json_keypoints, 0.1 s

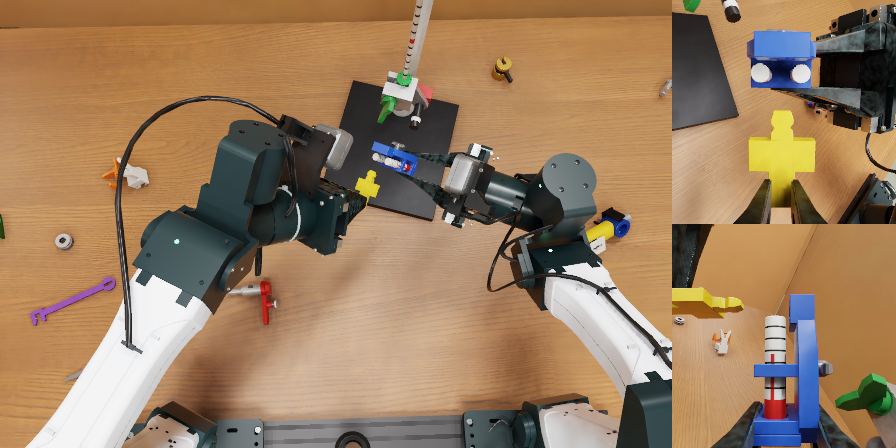R 332 -59 274, 41 91 -2, 82 -36 44, 25. L 275 10 295, 33 -73 -60, -56 -66 50, 11. Camera 34 43 928, 32 -1 -95, -3 -100 0
{"right": {"points": [283.3, -169.1, 275.7, 313.7, -51.5, 263.9, 350.3, -67.4, 283.7]}, "left": {"points": [234.7, 97.9, 366.4, 266.1, 0.1, 302.4, 283.2, 20.5, 287.1]}}

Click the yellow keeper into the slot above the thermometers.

{"right": {"points": [277.5, -164.6, 265.9, 315.6, -50.6, 258.5, 332.4, -57.4, 266.9]}, "left": {"points": [235.4, 94.8, 364.5, 270.0, 1.5, 296.7, 281.2, 14.9, 287.0]}}
